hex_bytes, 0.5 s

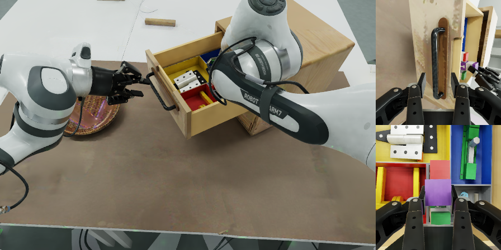R 105 553 579, -11 91 40, 88 -11 47, 33. L -135 551 521, 72 58 38, 52 -82 26, 44. Camera 862, 0 82 57, 100 0 0

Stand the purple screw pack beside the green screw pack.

8307C0835800800800C2F8008008008008008007EA
